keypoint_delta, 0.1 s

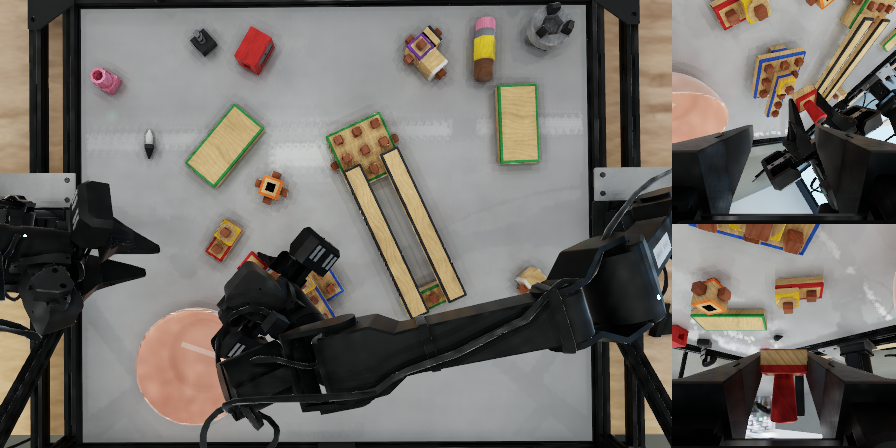R -113 586 -55, -53 72 44, -64 0 -77, 31. L -237 520 -38, 73 68 -11, 58 -51 63, 45. Camera 716, -1 100 1, 100 1 0

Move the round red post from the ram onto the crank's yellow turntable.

R490509506478499476518499523 L500500500503498503497502497
